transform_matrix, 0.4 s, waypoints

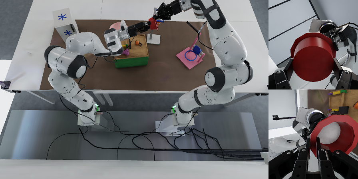R 458 -116 484, -5 85 -52, 4 -52 -85, 14. L 457 -98 427, 7 -92 38, -48 30 82, 75. Camera -310 20 1193, 36 -1 -93, 1 -100 1
right matrix: 0.998 0.043 -0.047 0.458 0.063 -0.521 0.851 -0.116 0.012 -0.853 -0.523 0.484; gripper: 0.014
left matrix: 0.874 -0.481 0.069 0.457 0.240 0.303 -0.922 -0.098 0.423 0.823 0.380 0.427; gripper: 0.075

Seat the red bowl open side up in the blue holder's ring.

right matrix: 0.998 0.043 -0.047 0.459 0.063 -0.521 0.851 -0.117 0.012 -0.853 -0.523 0.484; gripper: 0.000
left matrix: 0.873 -0.482 0.070 0.458 0.241 0.302 -0.922 -0.097 0.423 0.822 0.380 0.428; gripper: 0.088
